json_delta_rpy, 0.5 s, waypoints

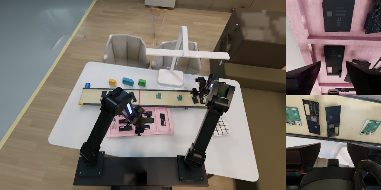R 491 -399 136, 42 7 -91, -17 99 0, 51. L 262 5 17, 4 -34 -94, 99 13 0, 51. Camera -151 -13 1073, 55 2 -84, 4 -100 0

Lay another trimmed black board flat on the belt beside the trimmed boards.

{"right": {"position": {"x": -0.1, "y": 0.1, "z": 0.0}, "grip": 0.62}, "left": {"position": {"x": 3.1, "y": -0.5, "z": -3.2}, "rotation": {"roll": 0.0, "pitch": -0.1, "yaw": 0.5}, "grip": 0.26}}
